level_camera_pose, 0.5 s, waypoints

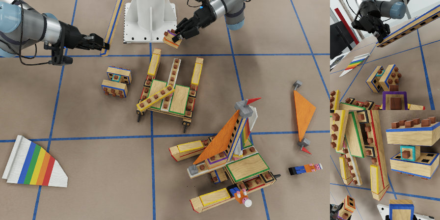R -200 640 540, 67 69 29, -75 60 29, 31. L 68 665 622, -82 39 -42, -24 44 87, 32. Camera 816, 4 91 41, 100 -5 0
R450660385567569529425560529031 L517666406418539458476544587032

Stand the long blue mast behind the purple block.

R496653404594533512473546584000 L517666406418539458476544587000
